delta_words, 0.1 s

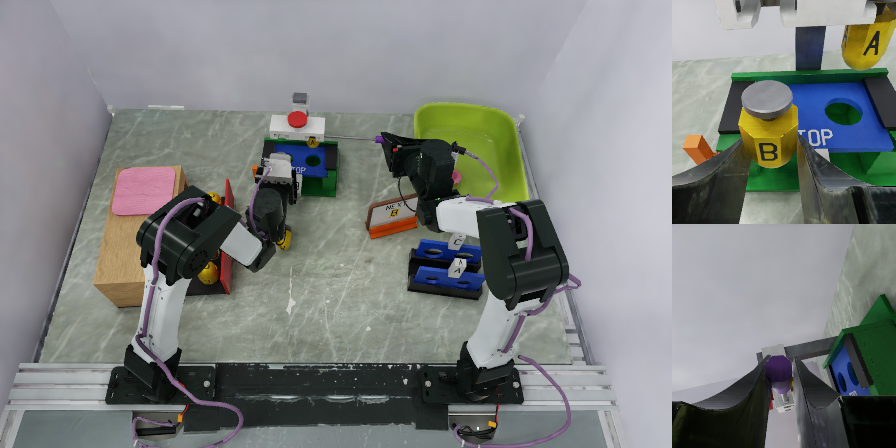R 145 766 679, -20 21 96, -1 98 -22, 16. L -97 846 645, 5 -1 100, 100 3 -5, 35. Camera 946, 3 86 51, 100 -4 0

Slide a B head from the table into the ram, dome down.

R right 0 close 7 L right 1 up 25 away 6 tipaway 4 tipright 1 close 35
